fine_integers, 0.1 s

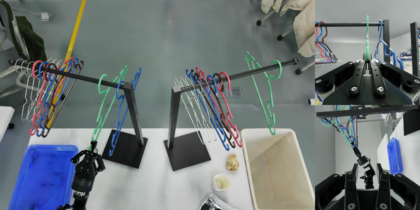R 224 -180 344, 50 87 -4, -8 0 -100, 39. L 423 222 436, 87 -25 43, -27 -96 -2, 6. Camera 159 -25 1223, 48 2 -88, 2 -100 -1
22402,-18019,34426,-15506,4729,-3450,3928,42328,22173,43630,15476,-2406,24655,565

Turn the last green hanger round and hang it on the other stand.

22394,-18018,34415,-15500,4732,-3453,3976,42556,21980,43006,15256,-2348,24764,0
